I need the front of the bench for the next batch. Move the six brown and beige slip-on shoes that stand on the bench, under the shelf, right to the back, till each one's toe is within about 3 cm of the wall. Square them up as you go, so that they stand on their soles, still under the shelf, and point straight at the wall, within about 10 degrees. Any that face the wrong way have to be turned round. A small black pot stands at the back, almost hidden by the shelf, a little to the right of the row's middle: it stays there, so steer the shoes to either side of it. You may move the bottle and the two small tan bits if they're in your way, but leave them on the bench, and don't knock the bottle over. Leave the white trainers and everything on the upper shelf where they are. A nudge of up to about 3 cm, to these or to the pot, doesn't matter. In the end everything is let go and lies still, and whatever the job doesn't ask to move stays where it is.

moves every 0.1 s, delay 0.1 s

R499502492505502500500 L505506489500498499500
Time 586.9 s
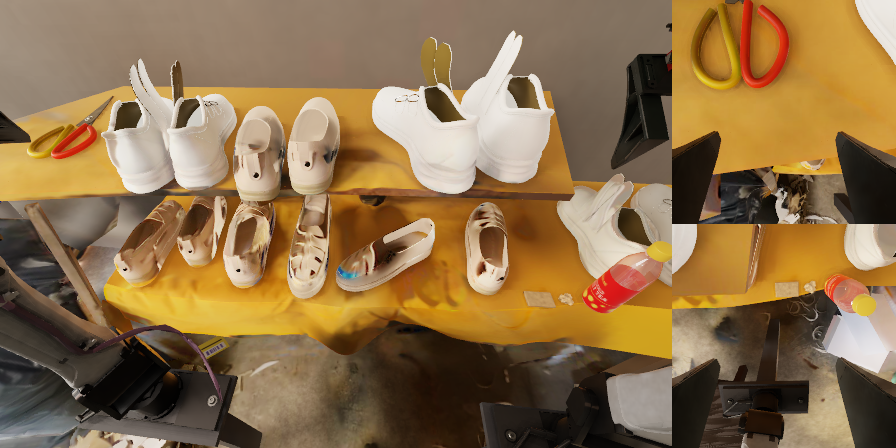C549 R595561327506589544599500488087 L363559356511554583599500487087

R499503484510503500500 L510511479500495499500
R493511476514504500500 L520519468501495501500
R488516473518504499500 L527520461503496504500
R481529476516503499500 L533524461503496504500
R479541481513504499500 L534529464503496503500
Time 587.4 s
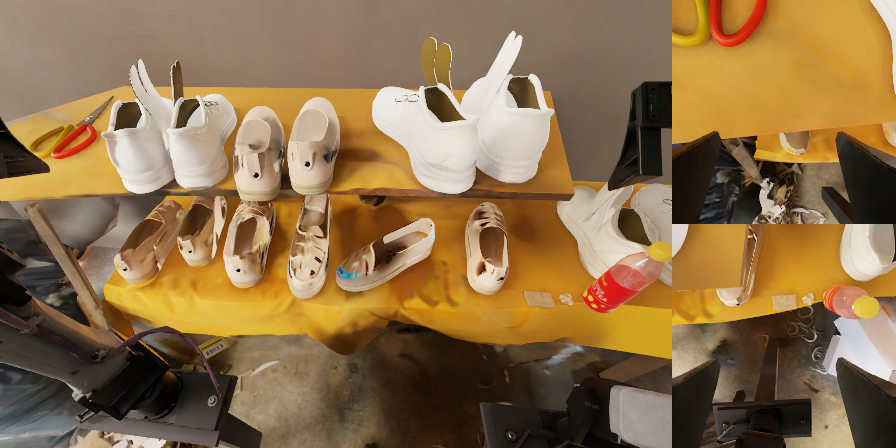C549 R594567321510581558599498485087 L370569345509555583600497491087

R479551486511506500500 L540533472502497502500
R481556489511508500500 L545536478501498501500
R482557492510509501500 L546537483500497500500
R482558494509510501500 L545538485499496499500
R483558498508510501500 L543539487499494498500
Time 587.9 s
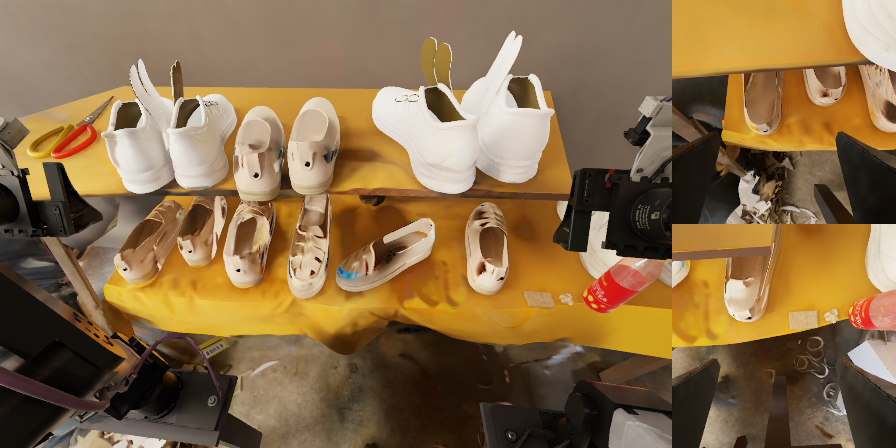C549 R584589317512568572599499485087 L388585334505554584600501494087

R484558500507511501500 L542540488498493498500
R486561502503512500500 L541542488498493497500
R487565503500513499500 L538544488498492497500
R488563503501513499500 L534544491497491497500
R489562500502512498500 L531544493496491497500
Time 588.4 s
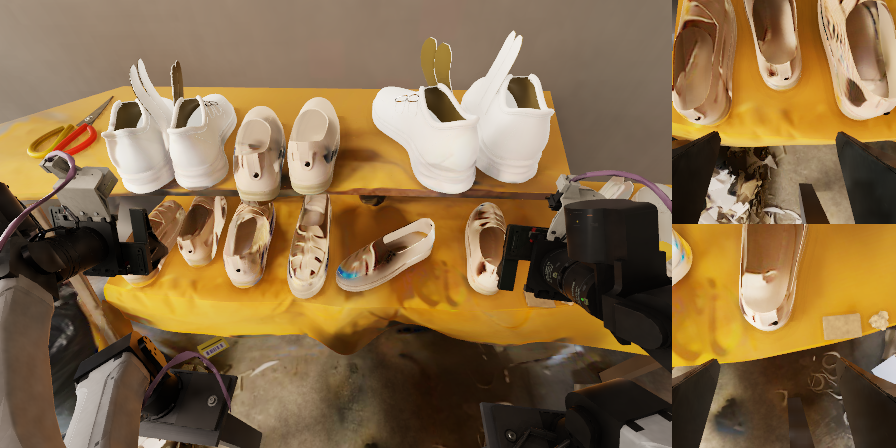C549 R573615319515563576598499482087 L410603330506555583600502491087

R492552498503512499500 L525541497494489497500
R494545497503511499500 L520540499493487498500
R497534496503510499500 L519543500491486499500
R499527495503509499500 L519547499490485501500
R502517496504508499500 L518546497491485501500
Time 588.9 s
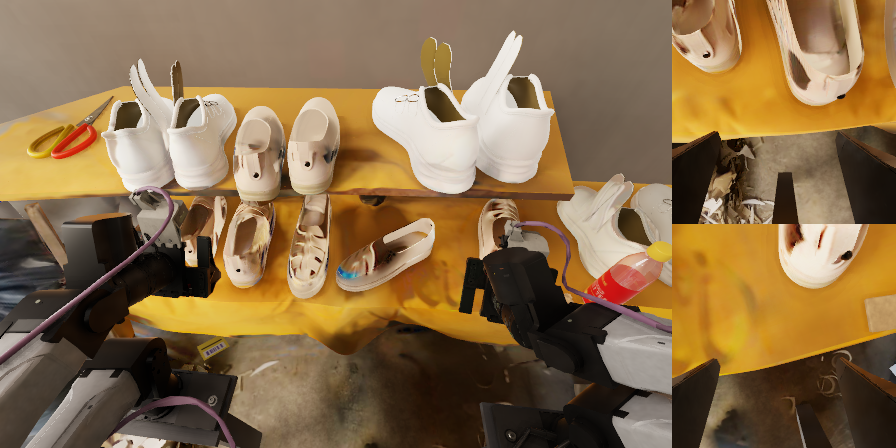C549 R567636320520562576597497476087 L427621329511562577599499486087

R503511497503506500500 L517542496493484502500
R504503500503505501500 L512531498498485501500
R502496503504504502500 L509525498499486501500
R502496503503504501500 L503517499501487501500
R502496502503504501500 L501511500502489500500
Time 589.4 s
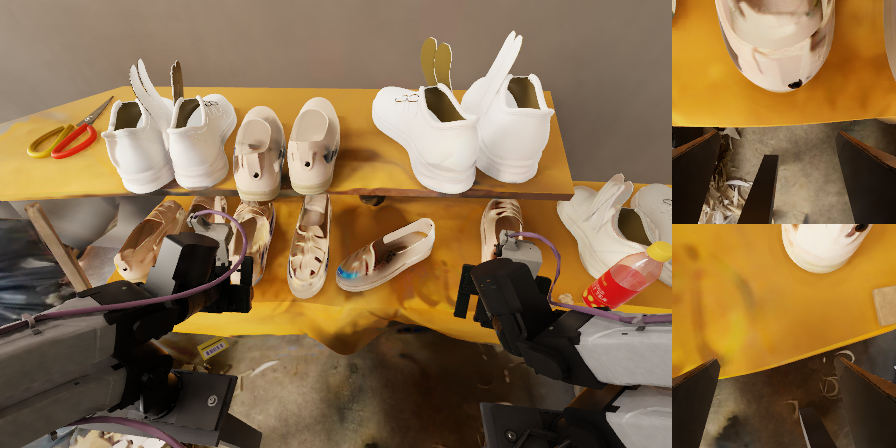C549 R566640320523561576596497473087 L438637327506571570600501491087

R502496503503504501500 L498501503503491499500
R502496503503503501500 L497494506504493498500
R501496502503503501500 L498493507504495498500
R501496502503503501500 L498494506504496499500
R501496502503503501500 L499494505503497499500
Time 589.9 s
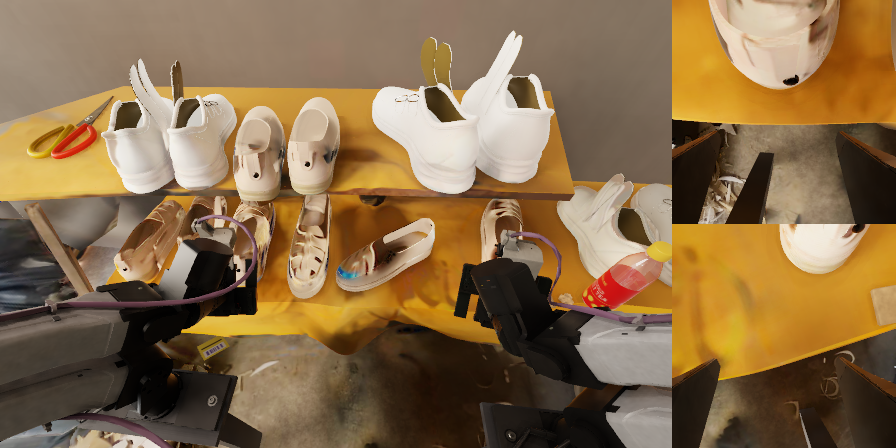C549 R567639320524560576596497472087 L439639326502571570600500496087

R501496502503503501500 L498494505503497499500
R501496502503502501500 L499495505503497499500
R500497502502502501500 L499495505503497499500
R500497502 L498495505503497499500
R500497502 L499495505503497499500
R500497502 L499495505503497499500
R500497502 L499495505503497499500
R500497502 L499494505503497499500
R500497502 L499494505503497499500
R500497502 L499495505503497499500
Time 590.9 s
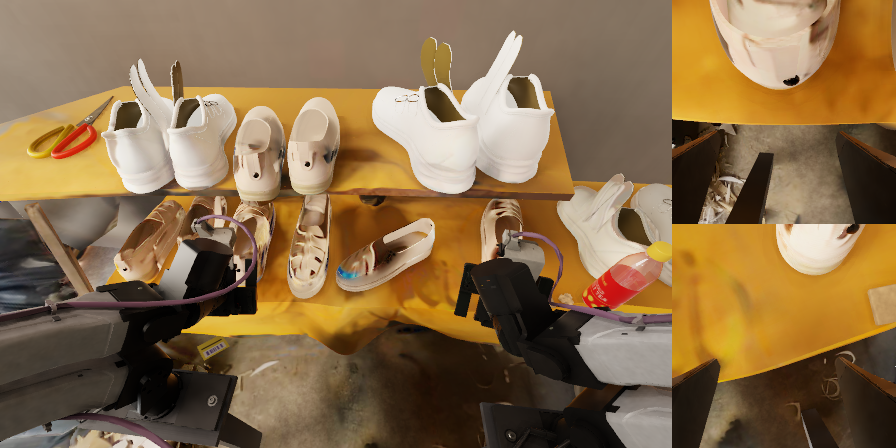C549 R567639320525560576596498471087 L439639326502571571600500497087

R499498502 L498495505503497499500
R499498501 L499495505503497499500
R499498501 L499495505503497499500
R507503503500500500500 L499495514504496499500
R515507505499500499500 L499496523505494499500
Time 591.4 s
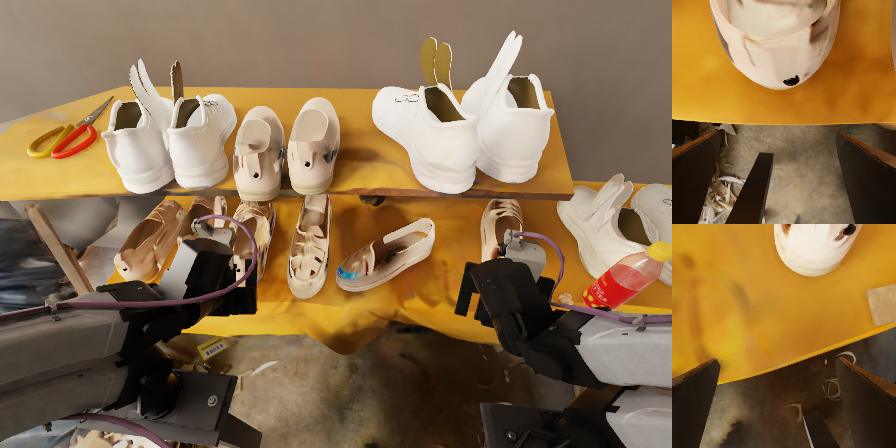C549 R567639320526559577595498470087 L439639326502571571600500497087

R524512509498499498500 L497501529506494500500
R528518509495497495500 L498502533507496501500
R524517514496495495500 L496505530507497502500
R520516517498493494500 L493508525506498503500
R514514523501493494500 L492508522506499504500
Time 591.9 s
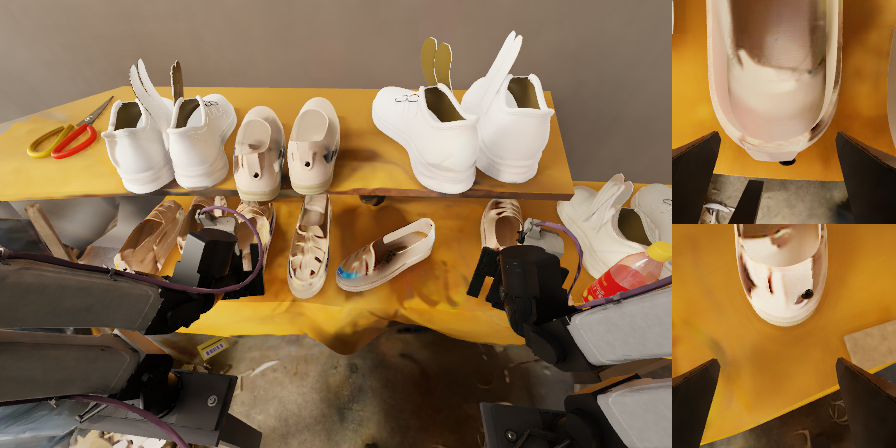C549 R577639330530552580593503463087 L440641339500563578600497503087

R510513527502493493500 L491508517506499504500
R507511528503494494500 L492507514505499504500
R507509529504495494500 L493506512504499503500
R507510522503496495500 L494503511503499503500
R506510517502496495500 L495501510502499502500
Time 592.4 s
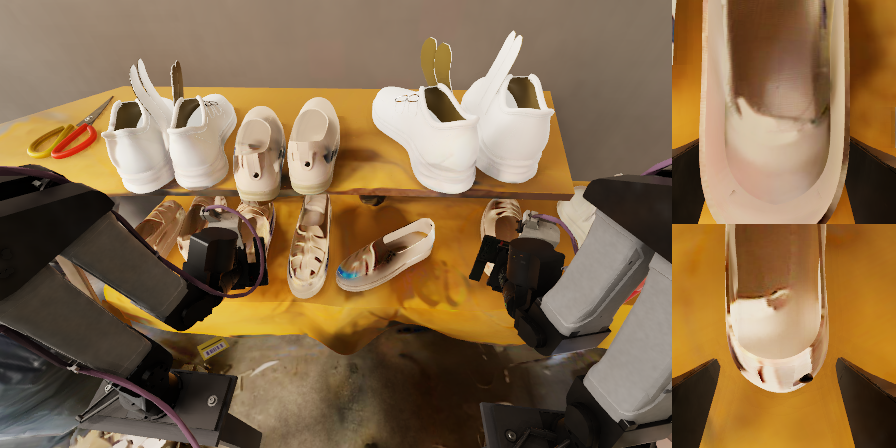C549 R582641342532541585593502464087 L439644346498556583600498503087

R504508512501496496500 L499498507502500501495
R502507510500496496500 L503495506503501500495
R499504505499496497495 L504494506503501500491
R496502501499496498495 L503495505502500500491
R496501499499497499491 L502495505502500500491
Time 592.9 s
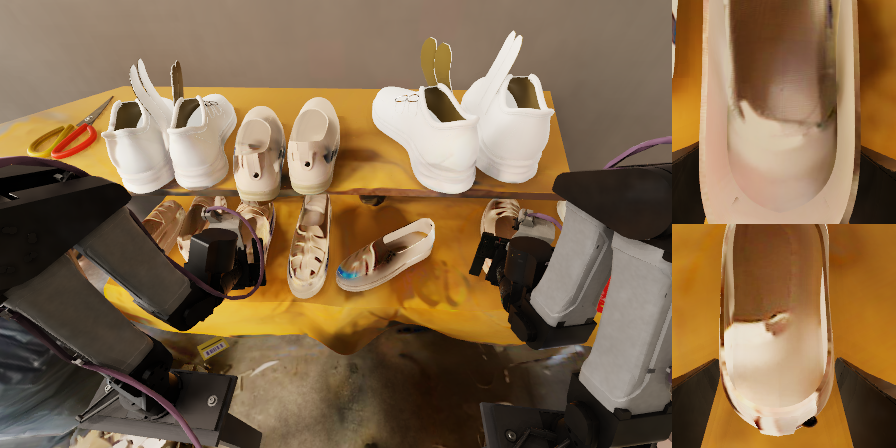C549 R584643346533537587594500465084 L438644347498556583600500503078

R497502499499497499491 L501495506502500500491
R498501499499498499491 L500495506502499500491
R497502499499497499491 L500495506502499501491
R497502500499497499491 L506491513506502501495
R496502500499496500491 L511488520509504501495
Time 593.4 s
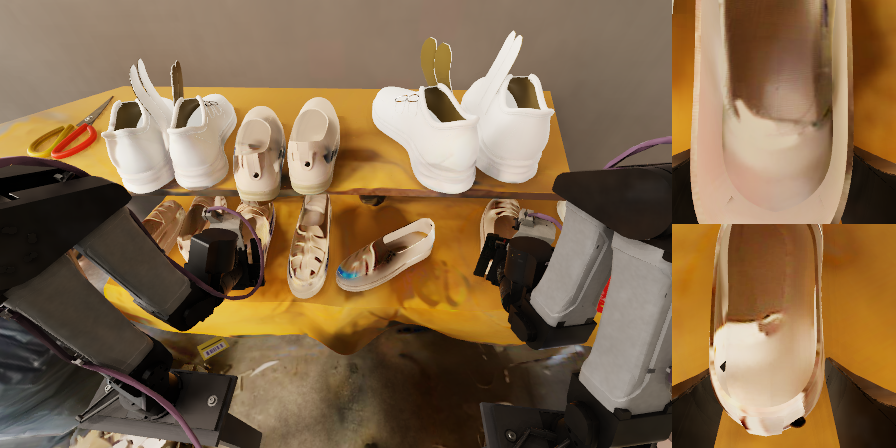C549 R584643346534537586593500464068 L439645347499556583600499502072

R495495508500492500491 L511489532512505501495
R494487517501488500491 L510489542513506500506
R489494526499480499495 L509490550512507500500
R483501534499474499495 L506490552511507500500
R481502541501472499495 L506490550510507500500
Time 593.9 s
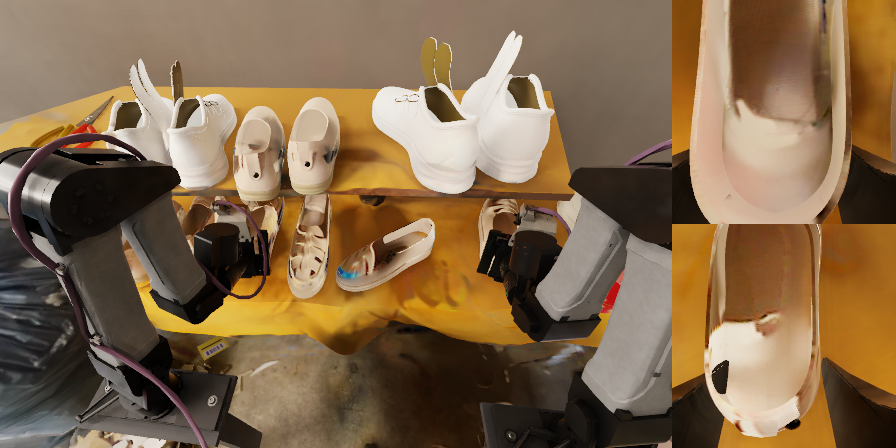C549 R585642349528539588595499470065 L441644357504546588600500496072

R482503542501474499506 L507490549509506500500
R485502539502479499500 L507492544509505500500
R487503535502483499500 L507492541509503500500
R490506528501488499500 L506494535507502500500
R493507524501491500500 L506496531506501499500
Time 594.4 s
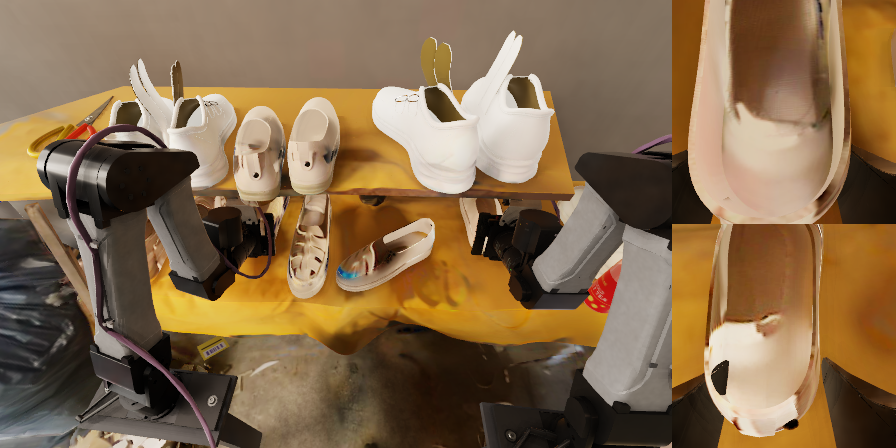C549 R583643364511537592599500488065 L443644372508539592600501491072

R494508517501493500500 L504497525506501499500
R495508513501494499500 L503499520505500499500
R495505507500495499500 L503497514503500499500
R494503504500496500500 L505494510
R494503502499496500500 L504494509
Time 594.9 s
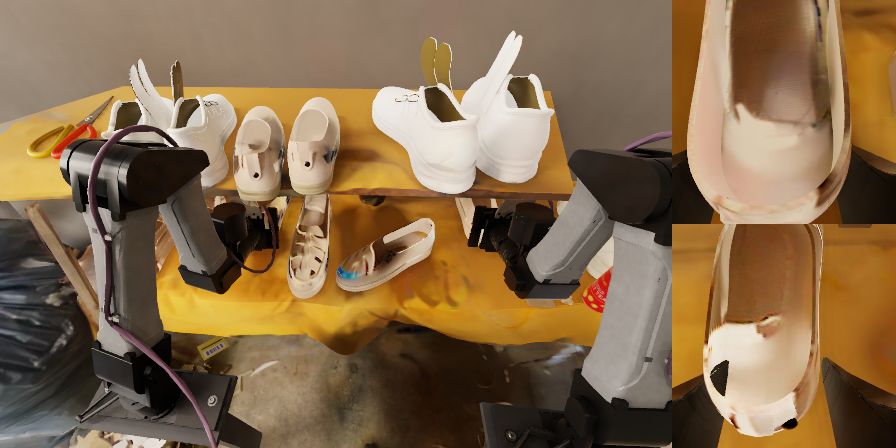C549 R582643370508534594600500491065 L444644377508536593600501491072

R496503502499496500500 L503494509
R497503502499497500500 L503494509
R497502502499497500500 L503494509
R497503502499497500500 L502494509
R497502502499497500500 L502494509
R497503502499496500500 L503494509
R497503502499497500500 L503494509
R497502502499496500500 L502494509
R497502502499496500500 L502494509
R497502502499496500500 L503494509
R496502502499496500500 L503494509
R495502502499496500500 L502494509
R498502500500499500522 L501493504503500499515
R502502498500502500522 L500491498503500499515
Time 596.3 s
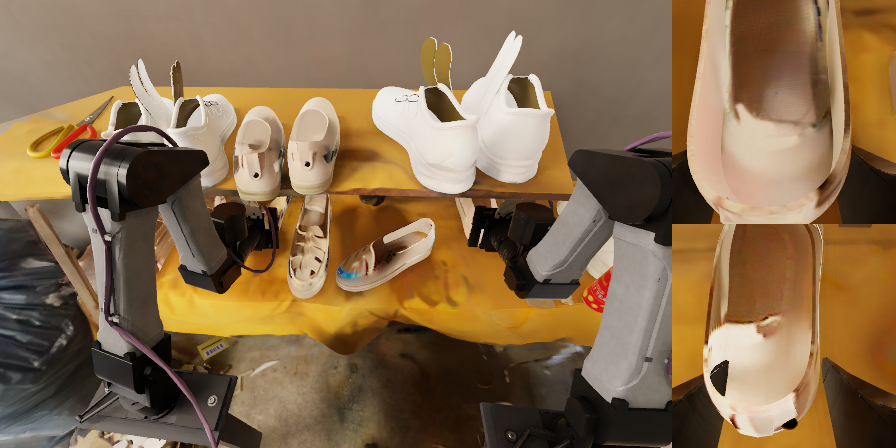C549 R582643370508534594600500491069 L444644377508536593600501491074

R502502499500501500514 L500493499502500499510
R501502500 L500496500
R499498487 L501493488500500499500
R497495475 L502491473497500499500
R489495457498499500500 L499492456493501499500
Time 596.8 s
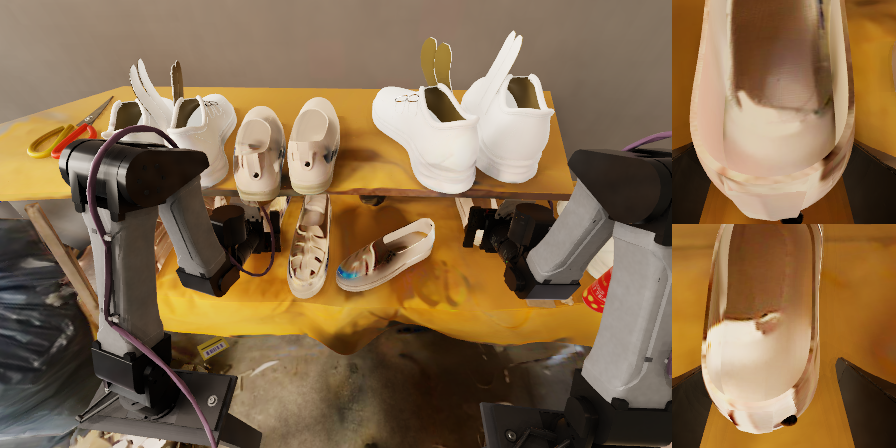C549 R582644368509536593600500491087 L444645373509538592599501490086

R482492449498498501500 L496491449491502498500
R466493454499496501500 L477495453487501499500
R455495461499495501500 L463495461486500499500
R448499467498494501500 L460495467486502499500
R450499469498496500500 L464495468487505500500
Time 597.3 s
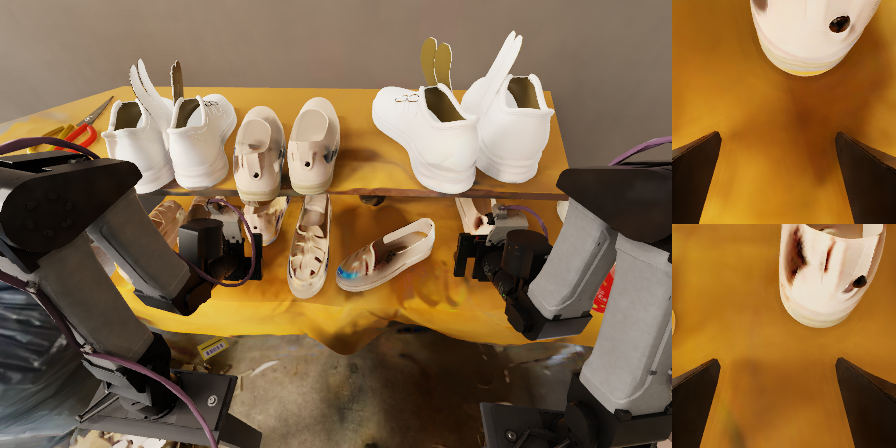C549 R568643350500540591600500500087 L434646351508559580600500491086

R452498470499497500500 L463493474493509500500
R453498470500498501500 L458491480498511500500
R452494475502498502495 L458491489506513499500
R450492478503498503495 L463489499513515498500
R450492479504498503491 L476486503517515498500
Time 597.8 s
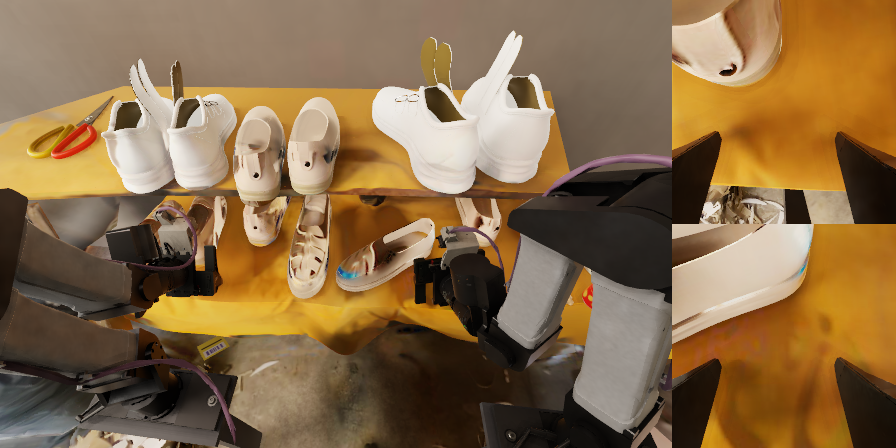C549 R543644337488544589599498515084 L412646340507568573600497493086

R449492479505499503491 L488485503517514498500
R453496477504499502491 L496480505517512499500
R457500476503499502491 L500481504514509500500
R465502480503500501491 L504485505510507500500
R472505482502501500491 L503488506506505500500
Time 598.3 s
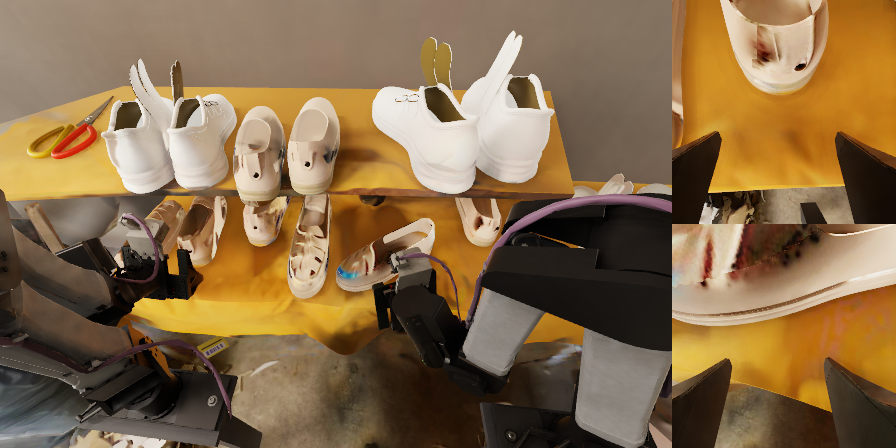C549 R520644326477541588597498526067 L406641341516554582599497483086

R481505487502502500491 L502491505504503500500
R485502491502502501491 L500492505504502501500
R495500498502502501491 L498492505504501502500
R502497502502503501491 L498492505504501502500
R504499503501502501491 L498492505504501502500
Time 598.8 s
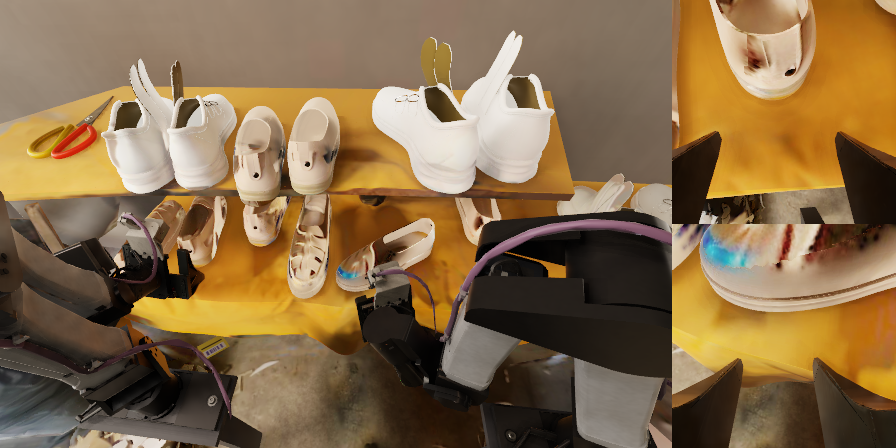C549 R511644321475540588596498528050 L407640341518553583598496481086

R504499502501502500491 L498493505504501502500
R504500501501502500491 L498493504503501502500
R504500501501502500491 L499494504503501501500
R504500502501502500491 L499494504503501501500
R504500501500502500491 L499494504503501501500
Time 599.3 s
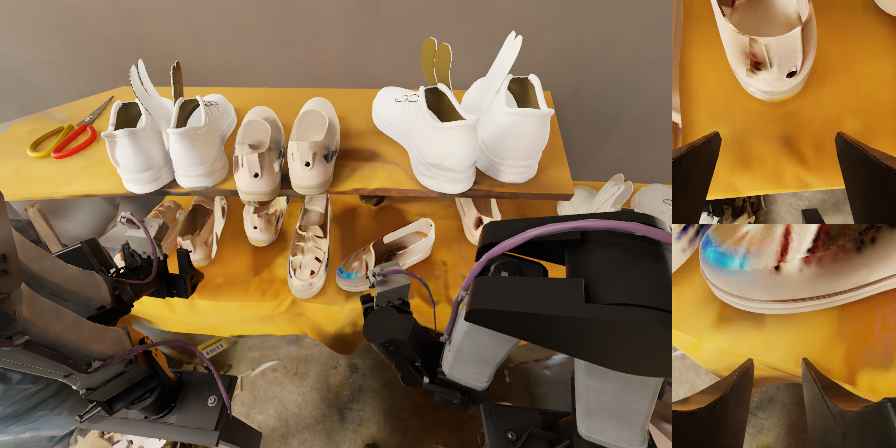C549 R511644321476539589596498527033 L406640342518553583598497481086

R504500501500502500491 L499494504503501501500
R503500502501502500491 L499494504503501501500
R503499502501501501491 L499494504503501501500
R503499502501501501491 L499494504503501501500
R503500501501501500492 L499494503
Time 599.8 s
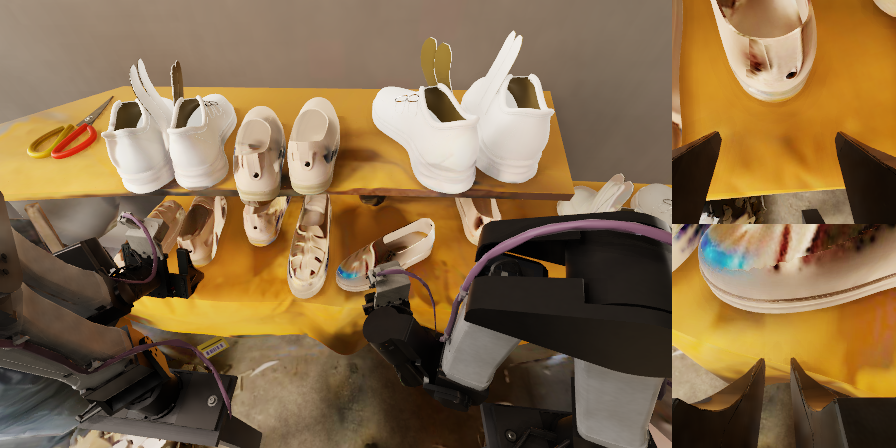C549 R511644321476539589596498527018 L406640342518552583598497481086

R504501500500501499493 L499495503
R504501501500501499495 L499496502
R504501501500501499495 L499498501
R503500501501501500495 L499498501
R503500501 L499498501
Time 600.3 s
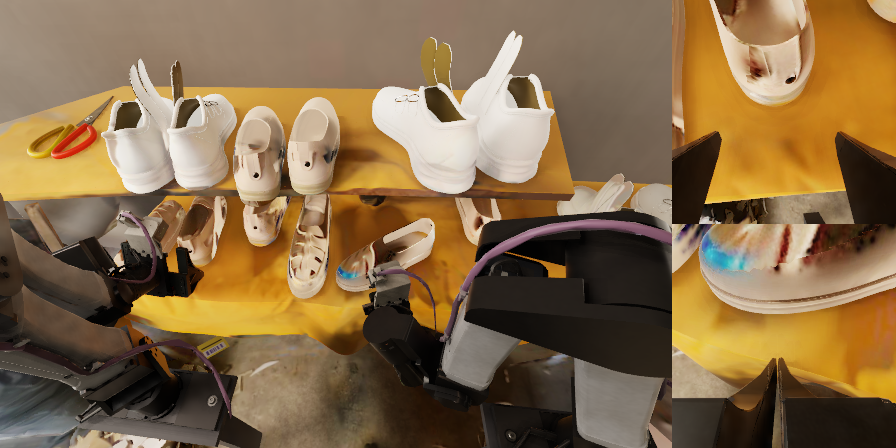C549 R511644321476539589596499527001 L407639342518551584598497480086

R504500501 L499498501
R504501501 L498498501
R504501501500501499506 L499498501
R505501501 L499498501
R504501501 L498499501
R504501500 L498499501
R503501500 L499499501
R501504507500501498500 L503503503500499500500
R499508513499501497500 L507507505501497499500
R491508519499501497500 L509513508500493497500
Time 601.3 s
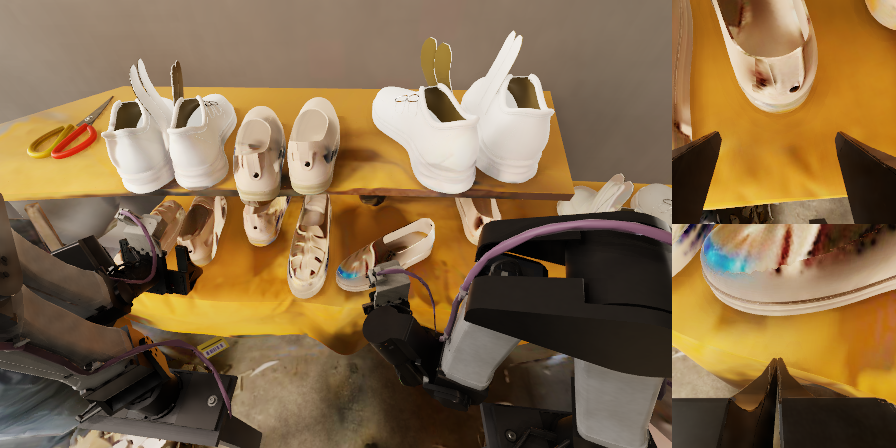C549 R511644322476539589596499527000 L406637345518548586598501479086

R487509522499500497500 L510519508498489494500
R484506525 L504517519499485494500
R485506526499498497500 L498517527499481494500
R487507527499498496500 L493516526499480494500
R488507527499497497500 L488513527500480496500
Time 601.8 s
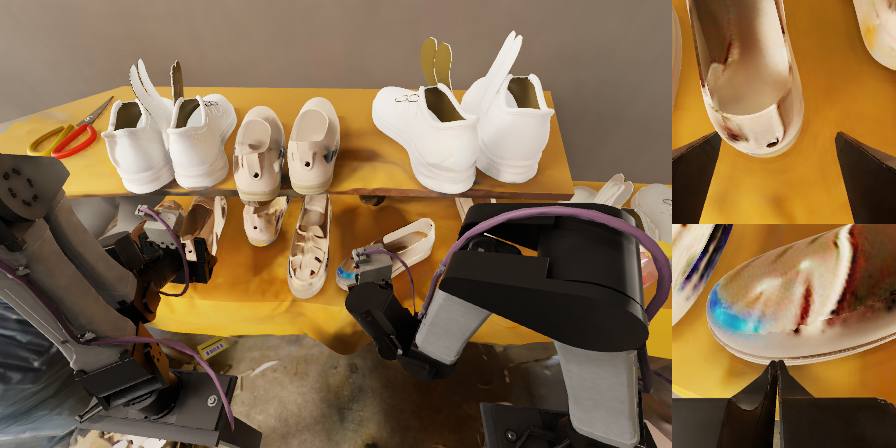C549 R505645332478539589597499524000 L411640354512541590599501486086

R489506529499498497500 L488510520500483497500
R491506530499498497500 L489509515500486498500
R493505532 L489504508500489499495
R495506532500498498500 L489502502499492499495
R496507532500498498500 L492501501499494500491
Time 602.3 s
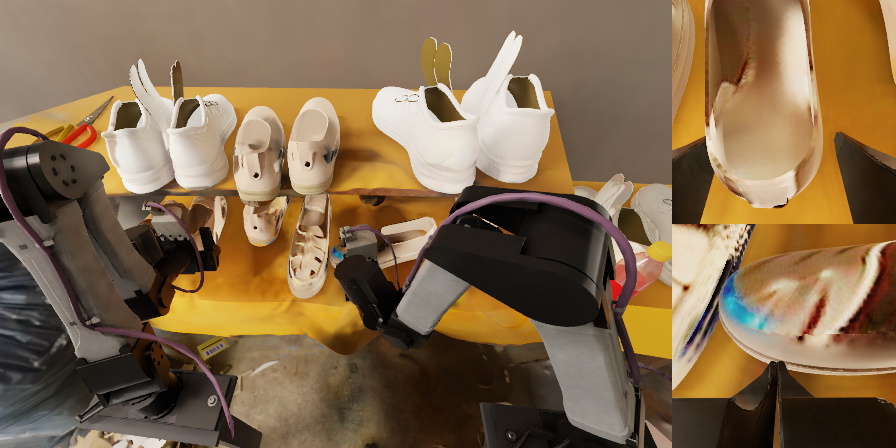C549 R500645344477540589597500525000 L409643360501540592600499499084

R497507532500498497500 L494500502500496500491
R499507533500498497500 L494499502500496500491
R501507533499498497500 L495499502500496500491
R503507531499498497500 L496499502501497500491
R505508530499498497500 L495498503501497500491
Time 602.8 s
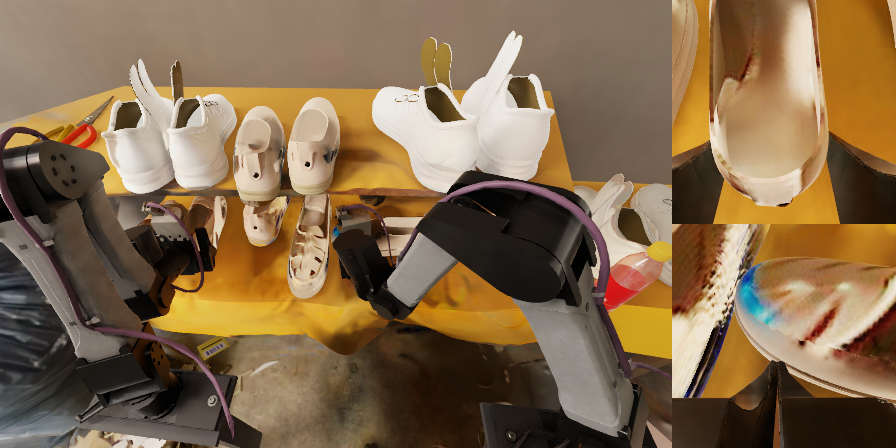C549 R498645357477540589597500525000 L409643360500541591600499500068

R506509524500499497500 L502492511502499500491
R506509519500499497500 L509484519503502500495
R504500495501499499500 L516490528502504499495
R501492475502499501500 L523497534502507499495
R512493457500495500500 L522499540504507499506
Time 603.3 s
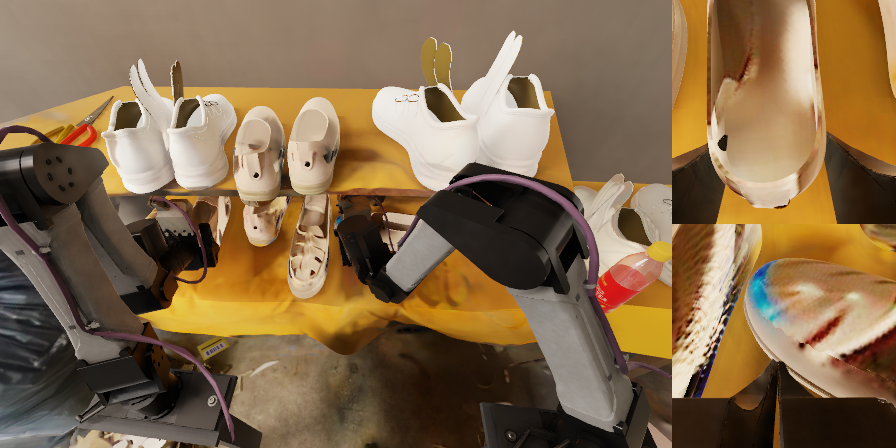C549 R499645363476539589597500526000 L412643363503542591600499498066

R520494446498491499500 L516501542503504499500
R539493455497488499500 L510499543503501499500
R552493466497486498500 L508498543503500499500
R555493470497481498540 L505500538
R553495469498478497540 L503501534501498499500
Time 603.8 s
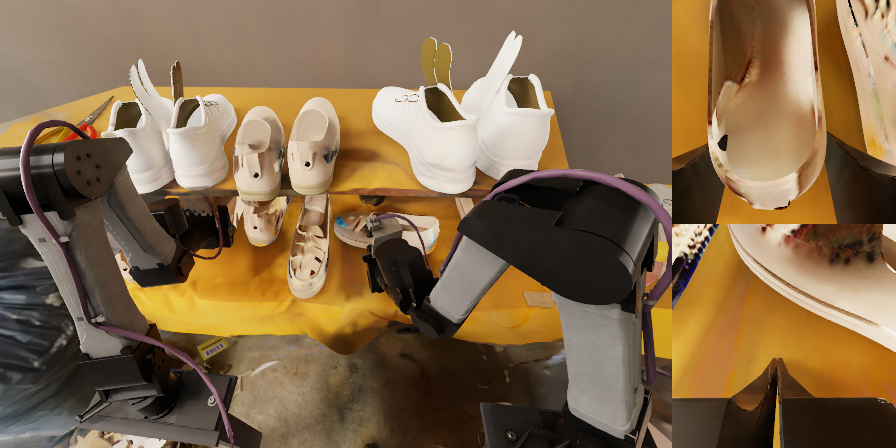C549 R514644346468543584594500535008 L418643378509540591600499490066

R546496467498473497540 L502504528499498499500
R542497467499470497540 L502505525
R538496476501470499540 L502506519
R532497482502470501520 L501507514
R526499494504469503500 L498503509
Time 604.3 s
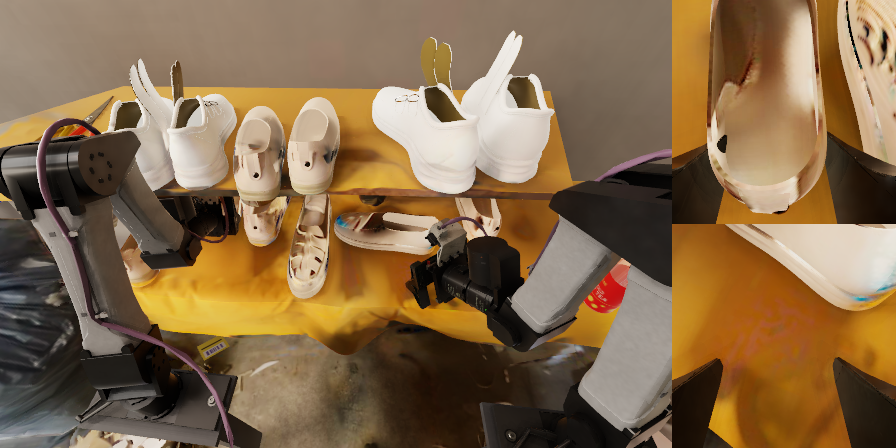C549 R540644338454549574585501552084 L419644387509539592600499490066

R524501503505468505500 L494499507500497500500
R517495515509467508500 L495498507
R512490521512467510500 L496499506
R504486518512471509500 L496499507
R500482516512475509500 L496499507
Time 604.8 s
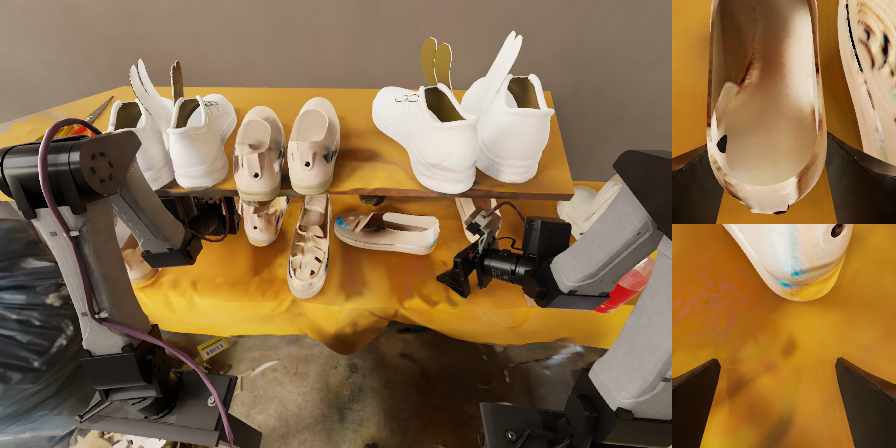C549 R555645345433544560569506572086 L419644387509539592600499490066

R497482511511480507500 L497499507
R497486508509485506500 L497498507
R494490502507489504500 L497499506
R492493498506492503500 L496499507
R493496496504494502500 L496499507
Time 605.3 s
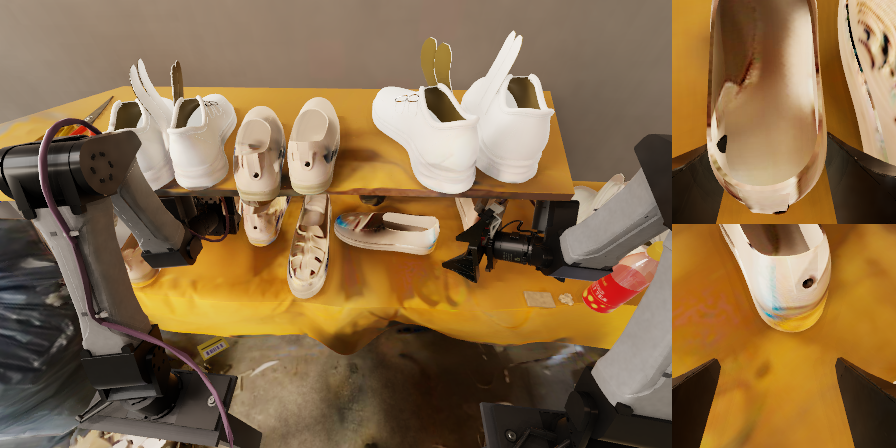C549 R556639351421535550555503584086 L419644387509539592600499490066

R495497497503495502500 L497499507
R497498497502496502500 L497499506
R497498497502497502500 L496499506
R497498498502497501500 L496499506
R497498498502497501500 L497499506
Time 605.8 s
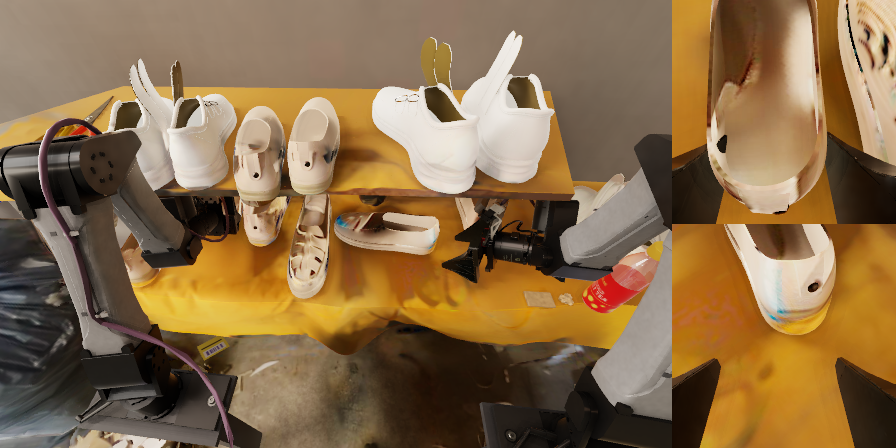C549 R555639351420534550553503584086 L419644387509539592600499490066

R498498498502497501500 L497499506
R498498498502497501500 L497499507
R498498499502497501500 L497499506
R498497499502497501500 L496498507
R498497499503498502500 L496499506
R498496500503498502500 L497499507
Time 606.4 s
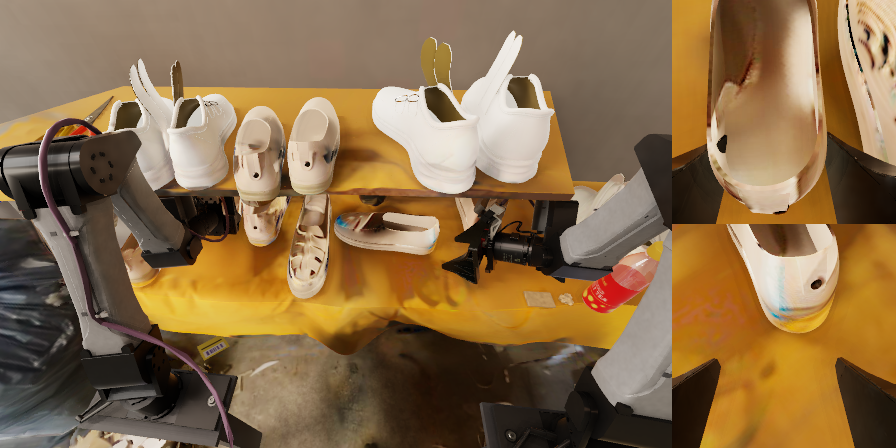C549 R555639350420534549553503585086 L419644387509539592600499490066

R498498499502497502500 L497499507
R497499496500497502500 L496499506
R497499497501497502500 L496499507
R497498498502497502500 L497499506
R498498498502497502500 L497499506
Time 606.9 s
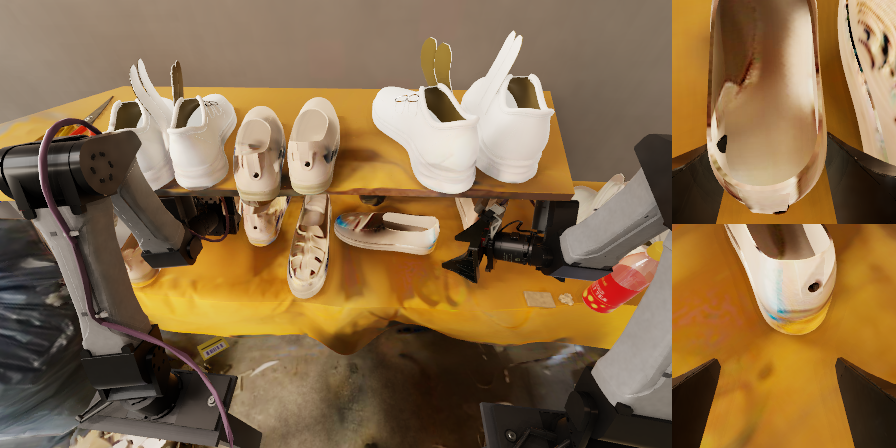C549 R555639351420534549553502585086 L419644387509539592600499490066

R491504499500499502500 L499496503501500500521
R485509500499501502500 L502494499502501500521
R478513505496504502500 L501497500501501500514
R475517507493506503500 L499500500500499500500
R475517511492506502500 L495497486502498500500
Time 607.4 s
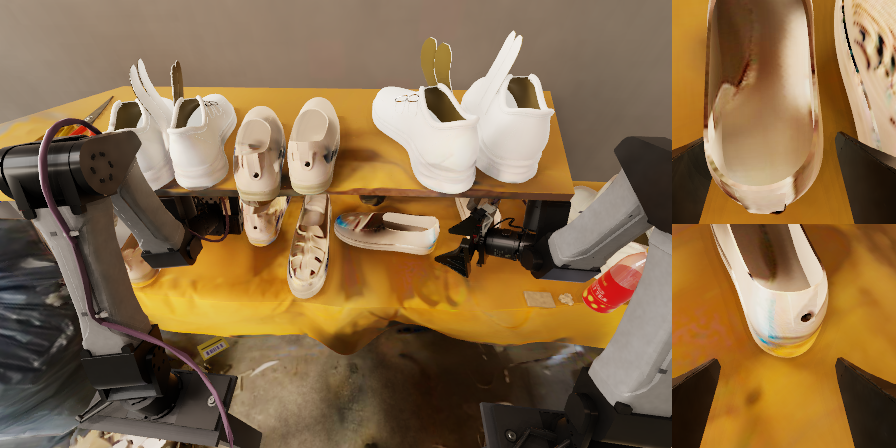C549 R551638355420530552554496584086 L419643387511539592599499489086

R477516514492505502500 L491494473504498500500
R479514516493503501500 L487499452498499501500
R481513515494501500500 L485502442493499501500
R484512510496498499500 L481500440491501502500
R486511507498497498500 L478501441489503502500
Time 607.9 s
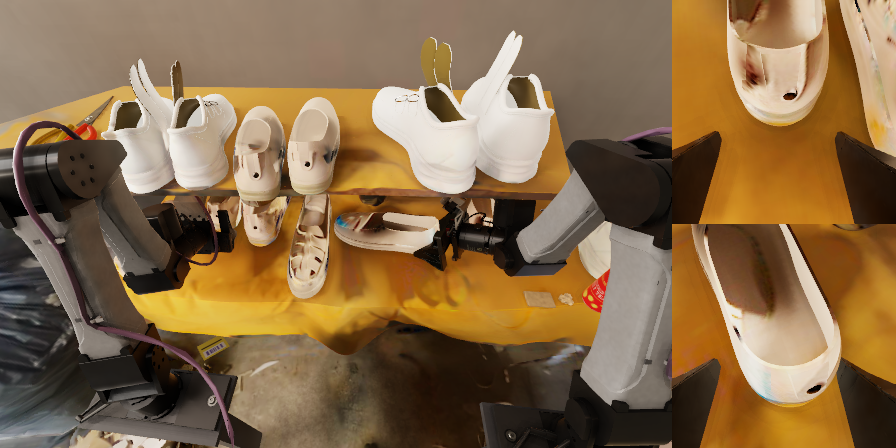C549 R542642361422534553556501583086 L416644371509542590600498491086

R489509505499496498500 L476500442490505503500
R491508503499496498500 L477496445492507503500
R497503502501497499460 L478494447495507504500
R501499501502499500460 L478490451498508504500
R501499499502499501460 L474488457505506504500
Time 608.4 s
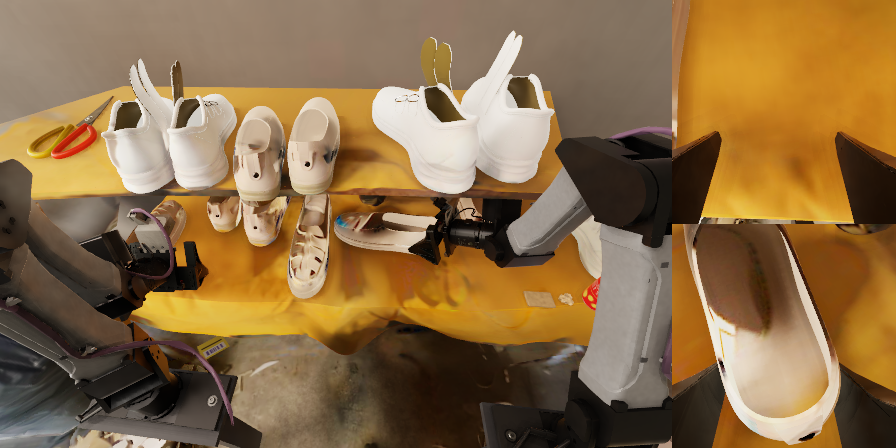C549 R539644363421536550555502584072 L404645344509559580600494493086

R501500499501499501460 L468487463511504505500
R500500498501498501460 L461488477517503504500
R499500498 L456487490521503504500
R492491489503502502490 L458485501522503504500
R484482479504505502490 L460482506521503504500
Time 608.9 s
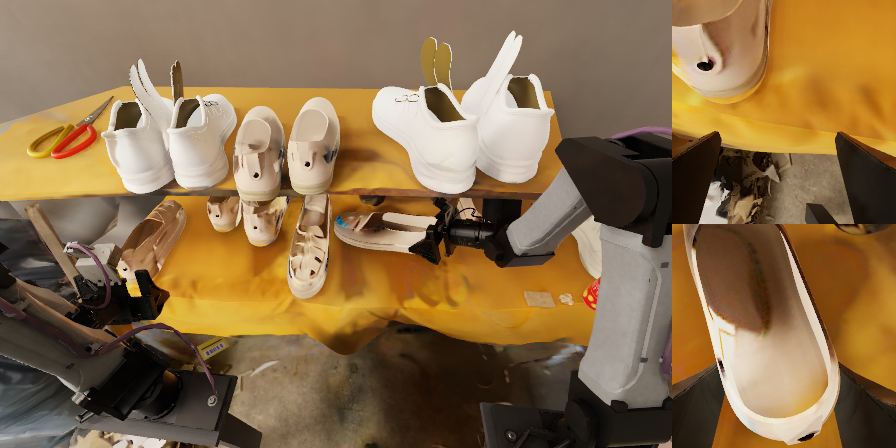C549 R539643364422535551555501583072 L386642330503548588600495500086

R477484465501512503490 L473486504517503502500
R469484458500517504490 L480489503513502500500
R470489462499522504490 L492492503508503499500
R474493467497525504490 L499494504504503499500
R476494476497526504490 L501496503502502500500
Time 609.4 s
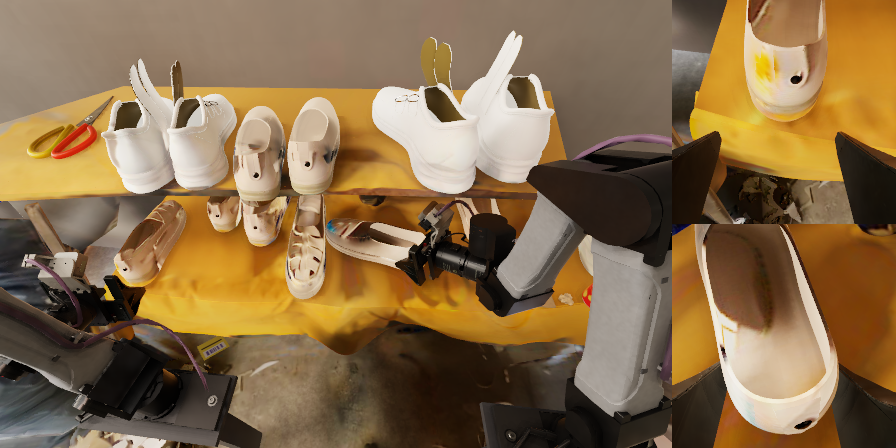C549 R529641349433534566569497572070 L376639331502532595600498498086

R479493482499527504490 L499498502
R486492484500528504490 L499498501
R494491484501529504490 L499498501
R511491483502531504490 L499498502
R525492482502532503490 L499498502
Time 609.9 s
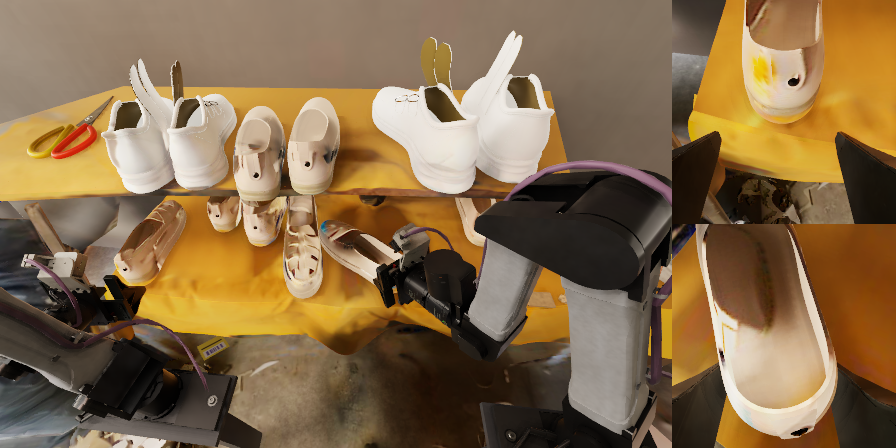C549 R519642338453536581586499551069 L377638331503532595600498498086

R541491492502533502490 L499498501
R552490502503534502490 L499498501
R551489512504530502490 L499498502
R546489518505526503490 L499498501
R528490514505516503490 L499498501
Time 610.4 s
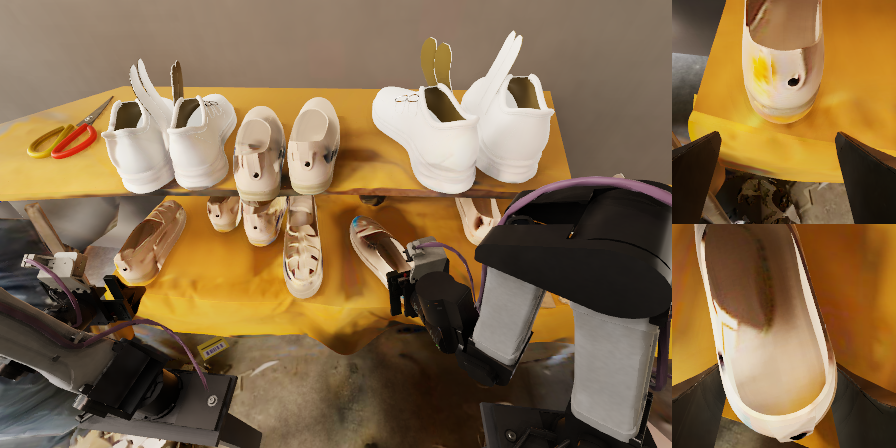C549 R530642334481537591598497522069 L377638331503532595600498498086

R511492507504507502490 L499498501
R502494502503503502490 L499498501
R501495501 L499498501
R501495501502502502490 L499498501
R501495501502502502490 L498499501
